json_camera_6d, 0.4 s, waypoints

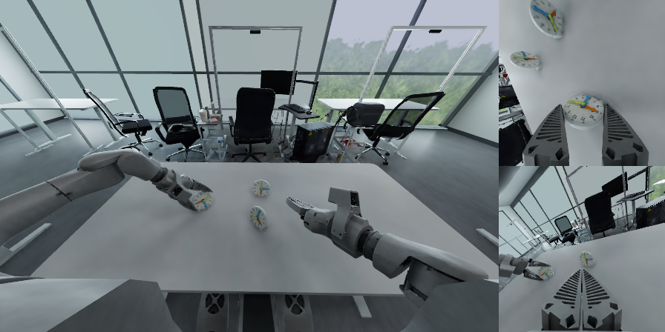R 144 125 515, -42 -13 90, 88 18 44, 0. L -225 160 680, 37 53 76, -61 76 -23, 99. Base. Camera 576, 0 -81 -59
{"right": {"position": [0.144, 0.125, 0.515], "rotation": [0.217, -0.975, -0.045, 0.883, 0.176, 0.435], "gripper": 0.000}, "left": {"position": [-0.225, 0.160, 0.680], "rotation": [0.702, 0.381, -0.601, -0.609, 0.759, -0.230], "gripper": 0.099}, "base": [0.000, 0.000, 0.000]}

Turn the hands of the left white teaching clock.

{"right": {"position": [0.080, 0.111, 0.517], "rotation": [0.282, -0.957, 0.065, 0.759, 0.264, 0.596], "gripper": 0.000}, "left": {"position": [-0.214, 0.129, 0.652], "rotation": [0.705, 0.388, -0.594, -0.611, 0.757, -0.231], "gripper": 0.068}, "base": [-0.001, 0.001, -0.001]}
